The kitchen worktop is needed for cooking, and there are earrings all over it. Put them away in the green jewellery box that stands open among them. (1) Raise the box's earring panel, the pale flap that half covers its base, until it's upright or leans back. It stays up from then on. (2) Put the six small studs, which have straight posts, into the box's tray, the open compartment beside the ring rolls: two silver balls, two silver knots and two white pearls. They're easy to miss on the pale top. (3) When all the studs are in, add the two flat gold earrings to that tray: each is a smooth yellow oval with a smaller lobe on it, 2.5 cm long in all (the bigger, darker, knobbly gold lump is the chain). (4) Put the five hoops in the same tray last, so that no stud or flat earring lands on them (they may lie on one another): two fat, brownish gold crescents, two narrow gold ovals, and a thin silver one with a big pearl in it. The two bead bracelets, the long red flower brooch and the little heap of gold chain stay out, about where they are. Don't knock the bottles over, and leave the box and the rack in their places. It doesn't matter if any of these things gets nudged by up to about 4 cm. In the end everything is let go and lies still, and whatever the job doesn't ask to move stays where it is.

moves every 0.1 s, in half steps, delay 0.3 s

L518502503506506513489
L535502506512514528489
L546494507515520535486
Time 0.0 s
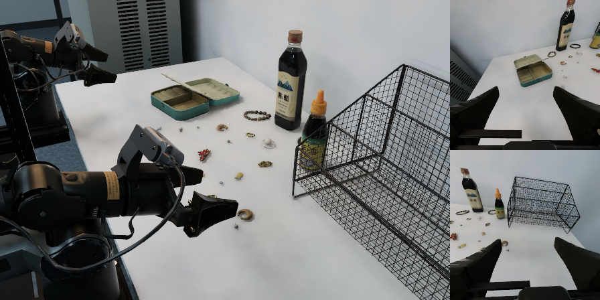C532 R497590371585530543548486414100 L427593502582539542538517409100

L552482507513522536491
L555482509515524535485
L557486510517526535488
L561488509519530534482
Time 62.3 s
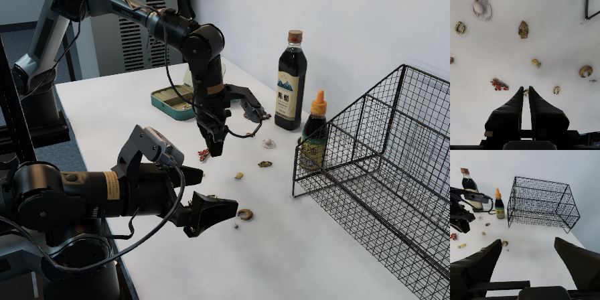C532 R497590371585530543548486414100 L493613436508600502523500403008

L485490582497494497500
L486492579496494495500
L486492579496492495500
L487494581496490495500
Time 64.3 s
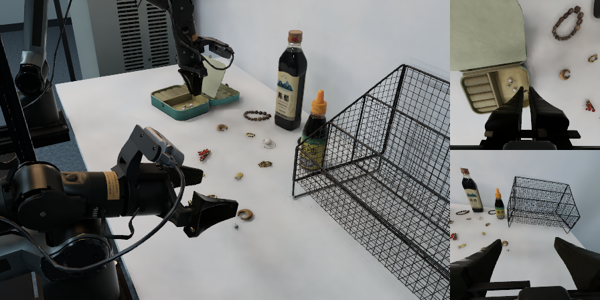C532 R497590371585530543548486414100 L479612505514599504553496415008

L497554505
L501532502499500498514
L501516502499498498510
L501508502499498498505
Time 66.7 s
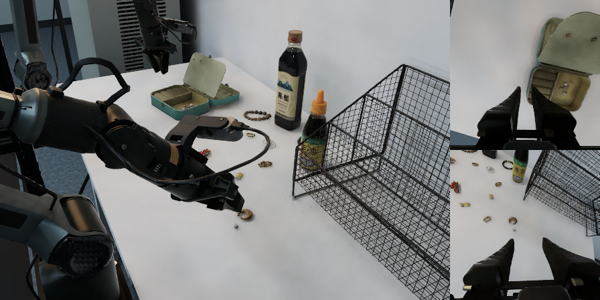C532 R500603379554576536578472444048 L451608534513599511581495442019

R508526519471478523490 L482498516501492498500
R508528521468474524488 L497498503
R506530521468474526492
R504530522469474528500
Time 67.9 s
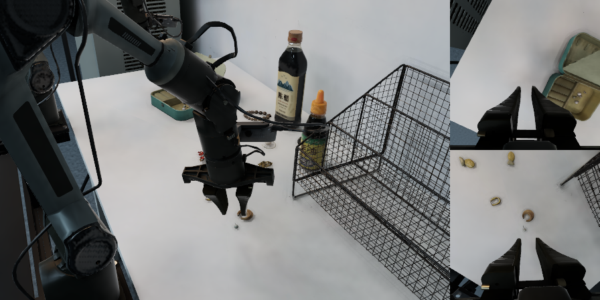C532 R503615387513599511598489482027 L443607541513598513588495452019

R498512509486488515500
R498512507486486517500
R497510505489490514500
R496504501492494509500
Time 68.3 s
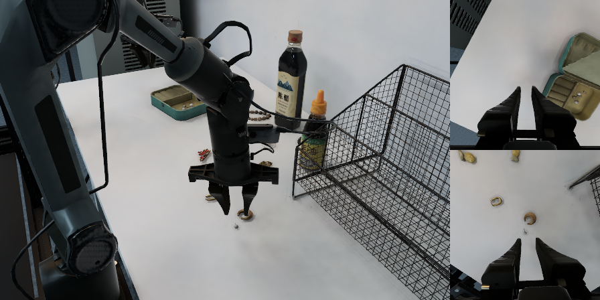C532 R504617389508599507599493487027 L443607541513598513588495452019

R496502501495496506500
R496500499
R496500499
R496500499
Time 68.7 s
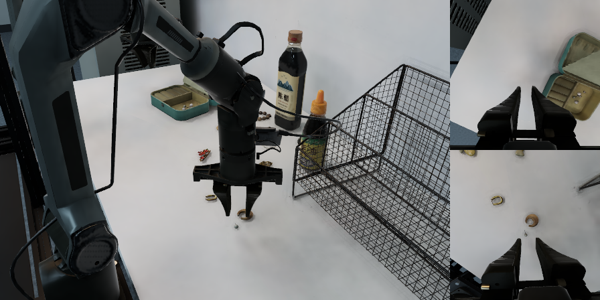C532 R504618390502600502600498492027 L443607541513598513588495452019

R496500499
R496500499
hold
hold
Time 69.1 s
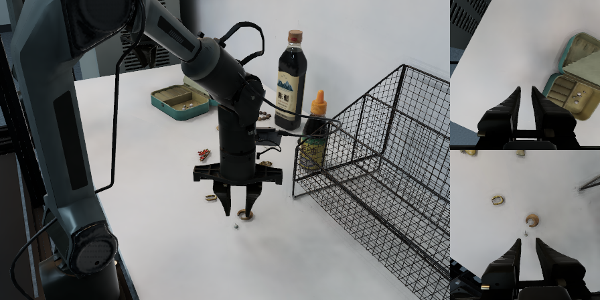C532 R504618389502600502600499492027 L443607541513598513588495452019

hold
hold
hold
R500516500
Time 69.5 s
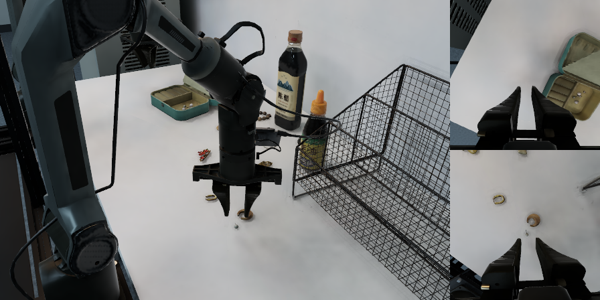C532 R504618389501600501600499493027 L443607541513598513588495452019

R498532501
R498530501
R498532499
R497532497
R497534497
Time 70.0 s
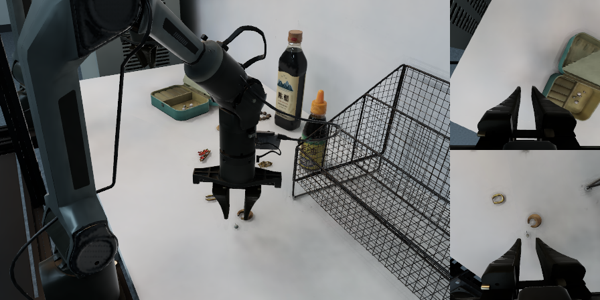C532 R503621389500600500600500493027 L443607541513598513588495452019

R497526497
R497522497
R497522497
R497522497
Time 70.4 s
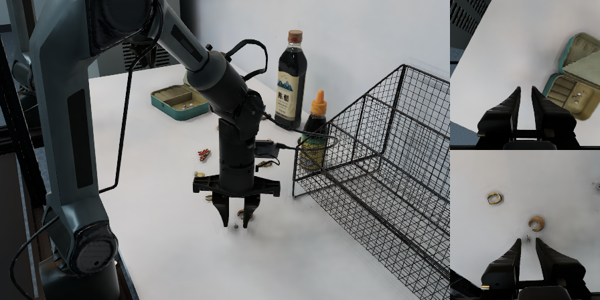C532 R503625389500600500600500493027 L443607541513598513588495452019

R497518497
R497516497502502499495
R497518497502502499495
R499516496500500500492
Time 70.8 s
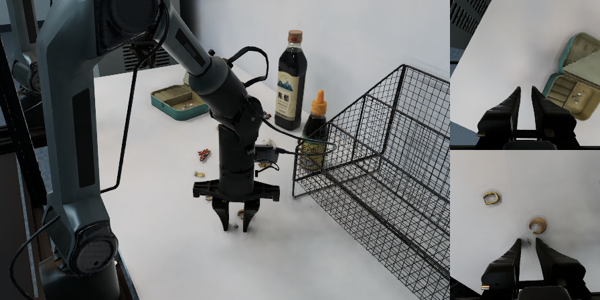C532 R503627389500600500600500493027 L443607541513598513588495452019

R499514496499500498492
R499512496499500498492
R501510496501502498492
R501512496499500498494
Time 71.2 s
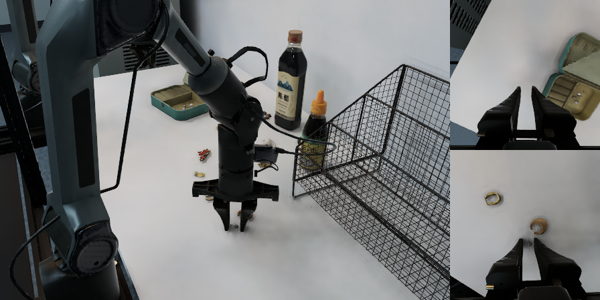C532 R503627390499600501600501494018 L443607541513598513588495452019

R501512496499500498495
R500512494500502500495
R500512494500502500495
R500512494499502498495
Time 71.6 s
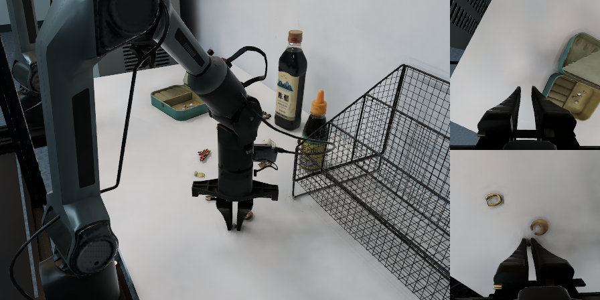C532 R503627390499600501600501494008 L443607541513598513588495452019

R500512494499502498495
R500512494500502500495
R500512494500502500506
R500512494
R500512494
R500512494
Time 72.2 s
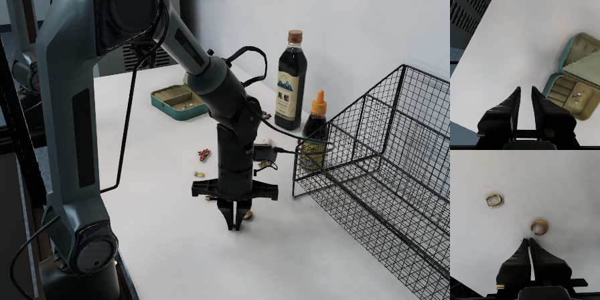C532 R503627390499600501600501494006 L443607541513598513588495452019

R500512494
R500510494
R499474502501500498500
R497438511503498495500
R491430538507492494500
R485438561508486491500
R482452572510484491500
R482464579510484491500
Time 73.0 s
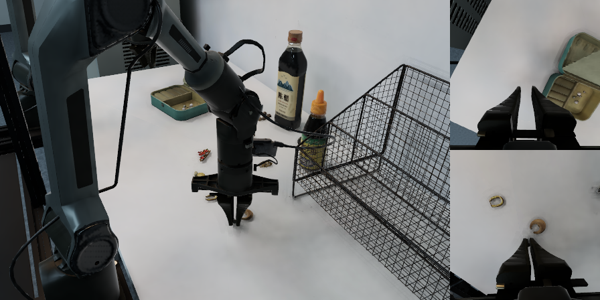C532 R503621392501600503600499496006 L443607541513598513588495452019

R481472583512484490500
R482478585512484490500
R482484585510486493500
R484484586512486492500
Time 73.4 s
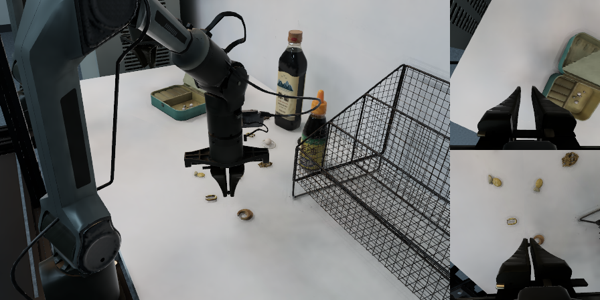C532 R499616405505600508600494506006 L443607541513598513588495452019

R487484588514488492500
R487484589514490492500
R486482592515490493500
R486482592517492493500
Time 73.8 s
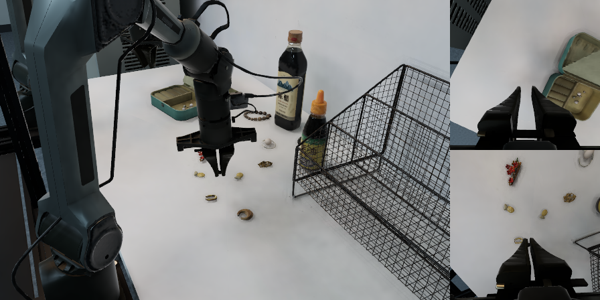C532 R495615418506599514599492515006 L443607541513598513588495452019

R486482592517492493500
R484482593517494495500
R483482591517494495500
R484482593517496495500
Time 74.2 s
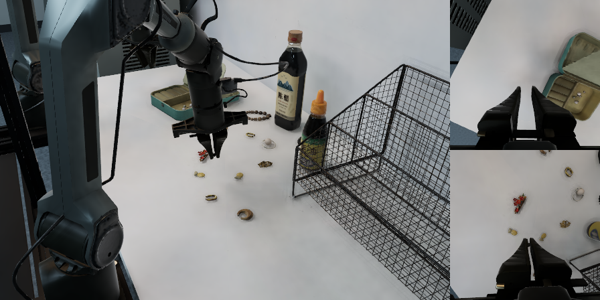C532 R492614433508598520597488520006 L443607541513598513588495452019

R484482593517496495500
R484482593515496495500
R484482593518498497500
R482482593518498497500
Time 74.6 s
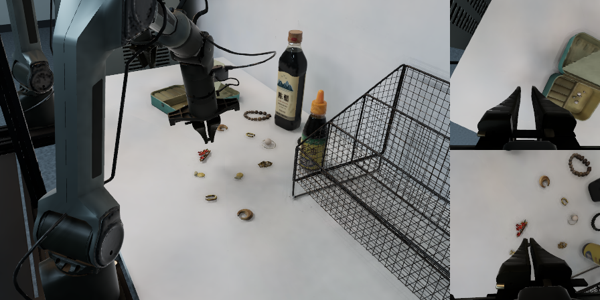C532 R489613447508596528596485522006 L443607541513598513588495452019

R481482591518498497500
R482482593518498499500
R482482593518500499500
R482480593518500499500
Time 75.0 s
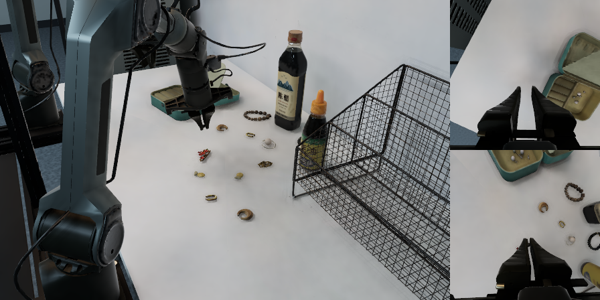C532 R486613462509593534596483523006 L443607541513598513588495452019

R480480594519500501500
R480480594518500499500
R481480589517502501500
R478480588517502501500
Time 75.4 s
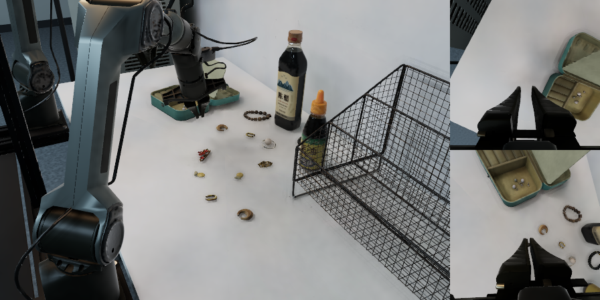C532 R482613477508590542595481523006 L443607541513598513588495452019

R478480586515502502500
R478482586515502502500
R479488584515502502500
R480494579513502502500
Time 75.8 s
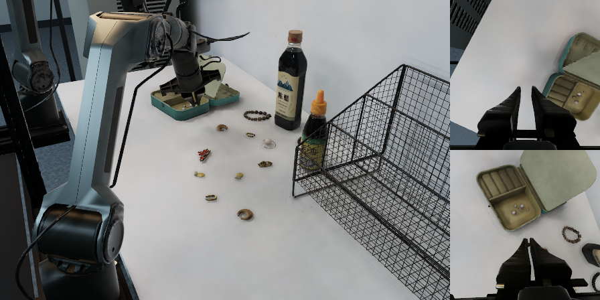C532 R479612492508587549596479521006 L443607541513598513588495452019

R482496572513502502500
R487494554509502503500
R489502534507502502500
R494508521505502503500
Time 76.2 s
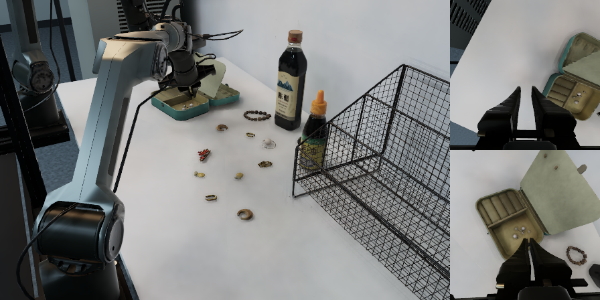C532 R476614504507583555596479519006 L443607541513598513588495452019

R494510516507502502500
R494506516507502502500
R495496518509502502500
R494494514506502500500
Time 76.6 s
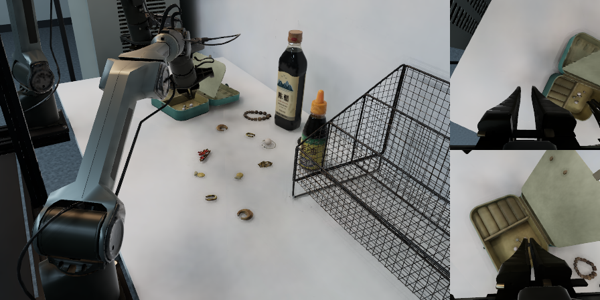C532 R475618510507583556596479519006 L443607541513598513588495452019

R496492514508502500500
R497490511508502500500
R499492511508500500500
R500492506
